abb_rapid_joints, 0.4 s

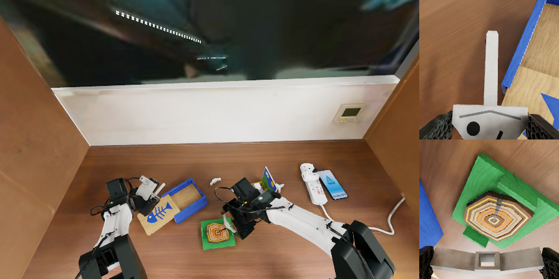R joints 38 94 63 -38 -17 93, 254 13 103, 8 44 -90, -77 -54 -34, 77. L joints 26 88 52 -24 31 53, 356 332 118, 63 -27 -73, -52 -84 -14, 51. Camera -49 68 882, 69 2 -72, 0 -100 -3
T_ROB_R: MoveAbsJ [37.5,94.2,62.9,-38.0,-16.8,92.8], vmax, fine, tool0;
T_ROB_R: g_MoveTo 76.9;
T_ROB_L: MoveAbsJ [25.8,87.8,52.2,-23.7,31.2,53.1], vmax, fine, tool0;
T_ROB_L: g_MoveTo 51.1;

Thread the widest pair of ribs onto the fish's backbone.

T_ROB_R: MoveAbsJ [37.3,94.2,62.9,-37.9,-16.1,92.9], vmax, fine, tool0;
T_ROB_R: g_MoveTo 66.3;
T_ROB_L: MoveAbsJ [19.5,72.6,41.7,-24.9,29.6,52.4], vmax, fine, tool0;
T_ROB_L: g_MoveTo 40.6;
